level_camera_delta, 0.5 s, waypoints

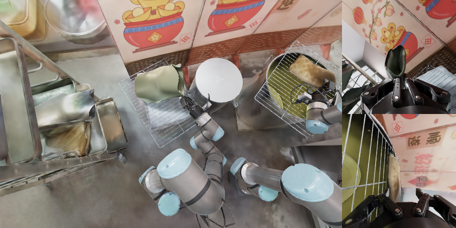R 869 753 348, 49 27 83, 14 -96 23, 85. L 95 812 296, -67 0 74, 49 74 45, 10. Camera 1302, 6 97 22, 100 -6 0

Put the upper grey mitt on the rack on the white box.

R500500500500500500499 L519608426435536556490
